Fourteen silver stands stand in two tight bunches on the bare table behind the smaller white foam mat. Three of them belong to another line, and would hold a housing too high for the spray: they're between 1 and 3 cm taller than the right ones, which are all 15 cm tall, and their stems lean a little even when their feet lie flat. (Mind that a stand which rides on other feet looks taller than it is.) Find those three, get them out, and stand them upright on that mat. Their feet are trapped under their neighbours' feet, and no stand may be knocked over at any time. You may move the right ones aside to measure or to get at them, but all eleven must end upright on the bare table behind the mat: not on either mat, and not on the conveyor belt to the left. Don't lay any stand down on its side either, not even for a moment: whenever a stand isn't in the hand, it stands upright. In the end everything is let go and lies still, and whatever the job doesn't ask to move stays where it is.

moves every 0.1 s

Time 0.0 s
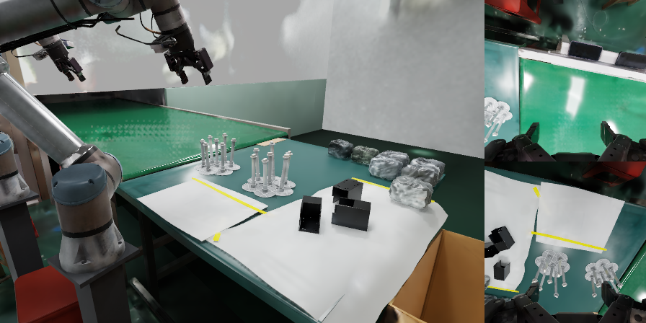C519 R462520478527588539417501556087 L314524583526588539417499556088

R502502506500500500461
R504504512500500500461
R511510530499500501461
R517515546
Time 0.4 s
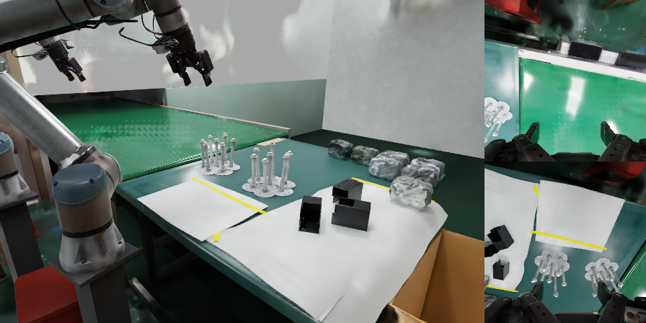C519 R463521479527588539417501556078 L314524583526588539417499556088

R525521566498500502470
R530526581498501502484
R533529592497501502500
R535531598497501502500
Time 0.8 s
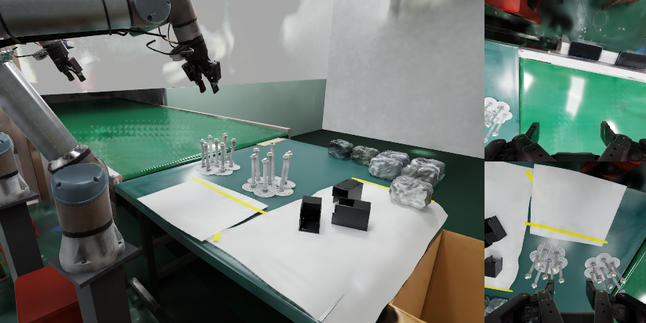C519 R470527498525589537417500556049 L314524583526588539417499556088

R535532602497501502500
R536533603497501502500
R536534604497500502500
R536534604497500502500
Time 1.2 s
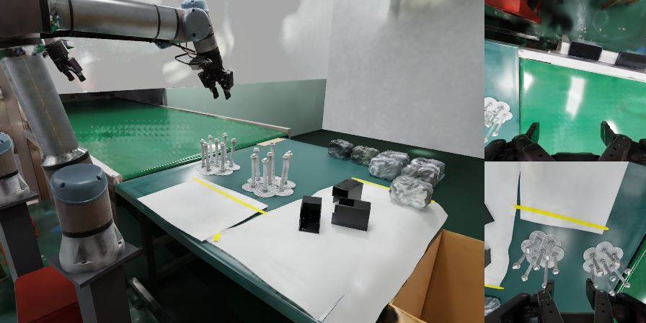C519 R480534522524591534418500557049 L314524583526588539417499556088

R537534604497500502500
R537534603497501502500
R537534603497501502500
R537534603497501502500
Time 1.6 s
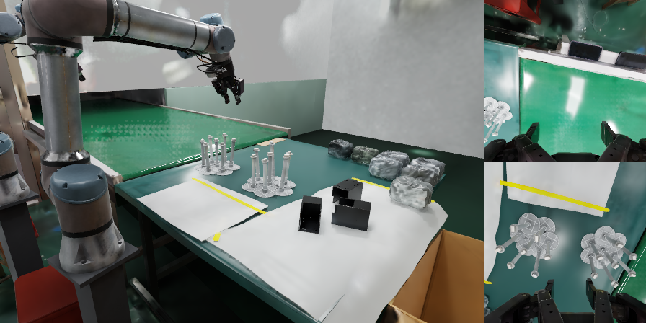C519 R488541543522592532418500557049 L314524583526588539417499556088

R534532597498501502500
R532531590
R525525572498500502500
R519520555
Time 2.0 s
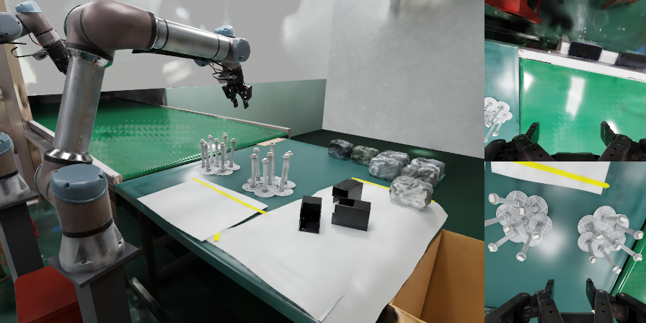C519 R496549566521593530418500557049 L314524583526588539417499556088

R512513536
R507508521
R503505512
R501503506
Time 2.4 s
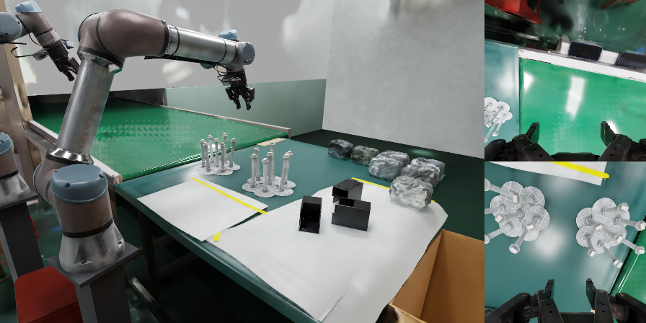C519 R499551574520593529418500557049 L314524583526588539417499556088

R500502503
R500501502
hold
hold
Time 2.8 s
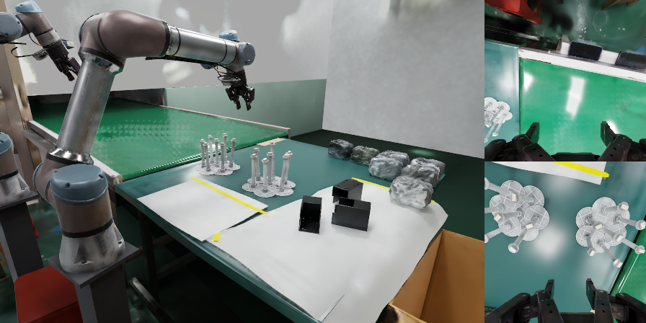C519 R499552575520593529418500557049 L314524583526588539417499556088

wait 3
R497504503
R494508508
R486519520
R478530532
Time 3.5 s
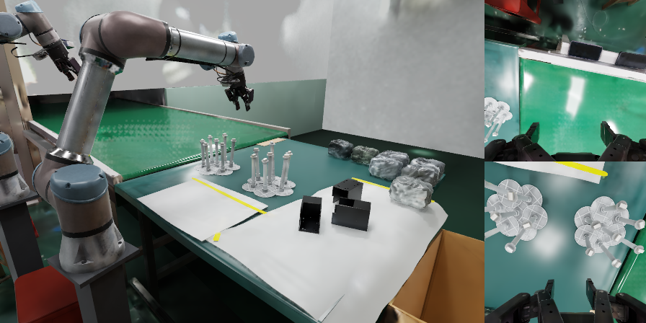C519 R498554577520593529418500557049 L314524583526588539417499556088

R468543546
R461553557
R456559565499500500500
R452563569
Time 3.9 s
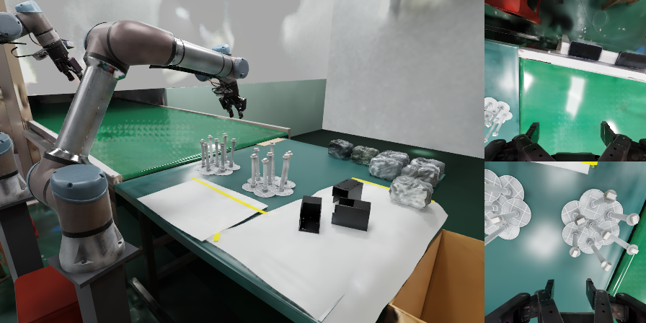C519 R489566590520594529418500557049 L314524583526588539417499556088

R454560566
R456557562
R465545549
R473535538
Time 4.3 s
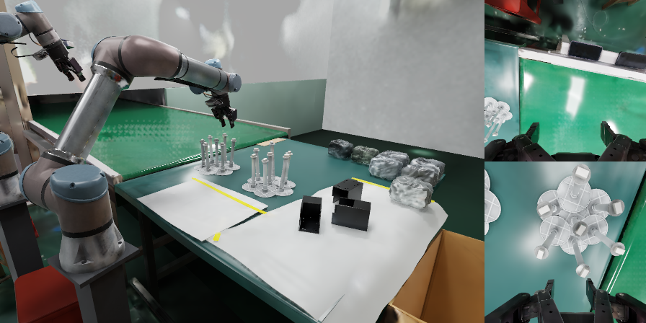C519 R479579604520594528418500557049 L314524583526588539417499556088

R483523525
R490513515
R495507508
R498503504
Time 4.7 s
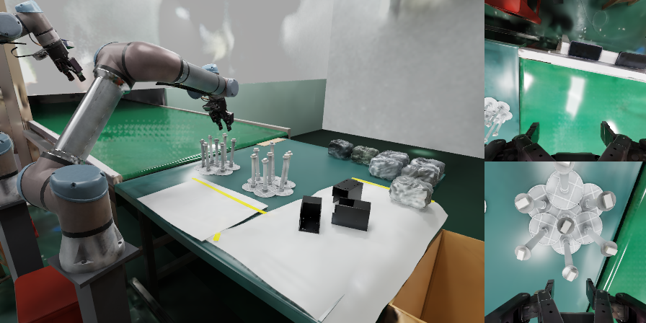C519 R476583609520594528418500557049 L314524583526588539417499556088

R499501502
hold
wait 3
R501504499
R501509499
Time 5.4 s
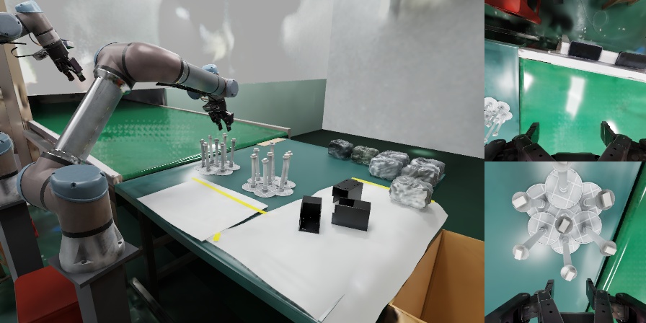C519 R476584610520594528418500557049 L314524583526588539417499556088

R501518499
R500527499
R500528499
R500527499
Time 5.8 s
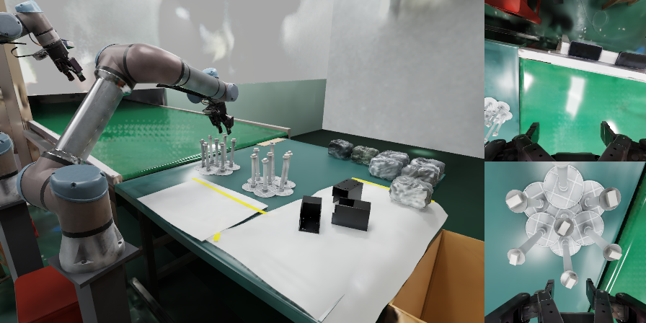C519 R476589610520594529418500557049 L314524583526588539417499556088

R500520499
R500513499
R500508499
R500505499
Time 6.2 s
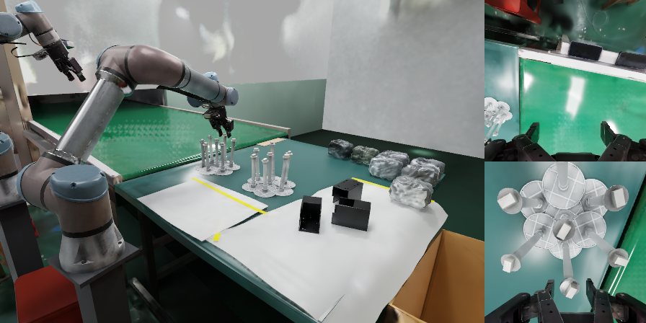C519 R476592610520594528418500557049 L314524583526588539417499556088

R500503499
hold
hold
hold
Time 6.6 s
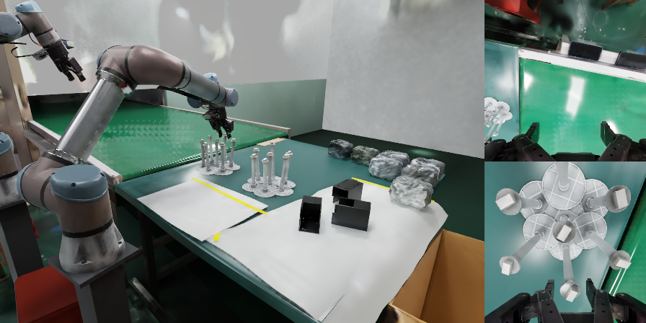C519 R476593609520594528418500557049 L314524583526588539417499556088

hold
hold
R500499500500500501460
R500499500500500501460
R500499500500500501460
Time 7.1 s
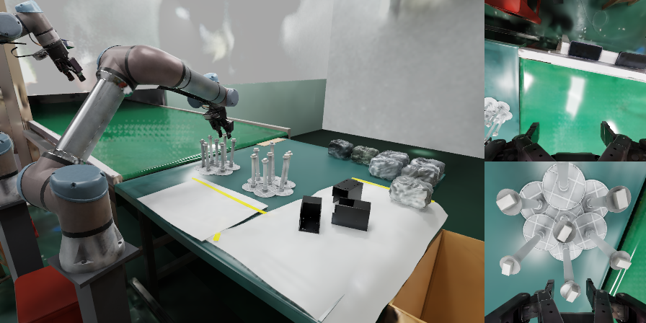C519 R476593609520594528418500557044 L314524583526588539417499556088

hold
R504498505501500499461
R507497510503500497473
R514498520503500497473
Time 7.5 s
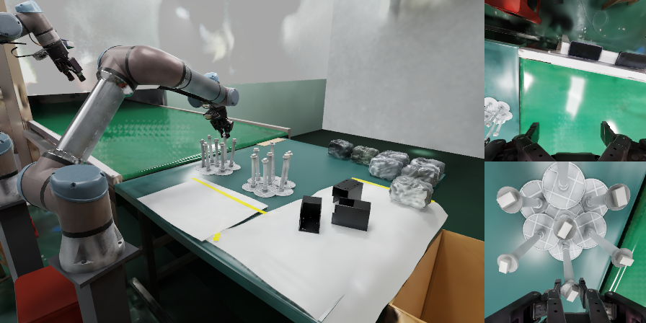C519 R477592610520594529418500557028 L314524583526588539417499556088

R520499528503500498473
R523499534
R525500536
R522491531
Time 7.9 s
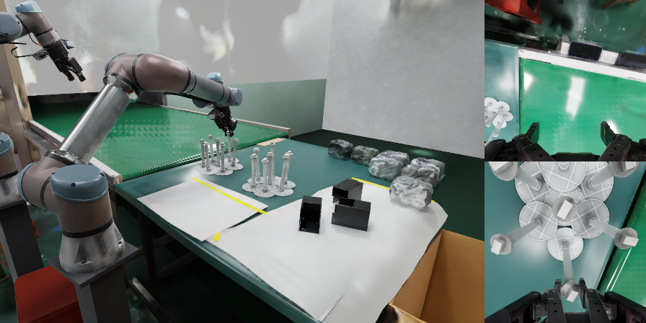C519 R482592618521593531418500557028 L314524583526588539417499556088

R518482526
R515478516
R513476507
R520482491
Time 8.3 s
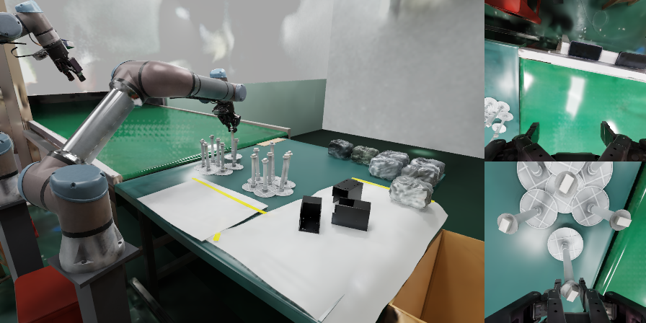C519 R486587622521593531418499557028 L314524583526588539417499556088

R527489477
R543494465
R557495457
R558497445499500500490
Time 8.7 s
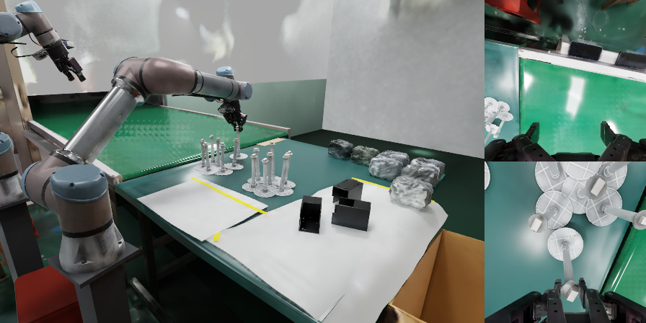C519 R493585616521593531418499557028 L314524583526588539417499556088

R555498434
R539498423
R525499415
R500499414
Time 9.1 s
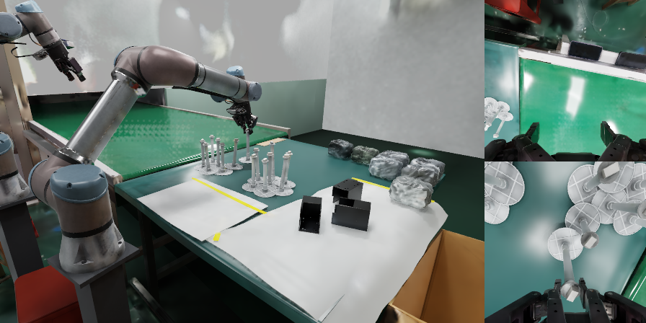C519 R506585598520593530418500557028 L314524583526588539417499556088

R480499415
R462499418
R450499421
R443500423
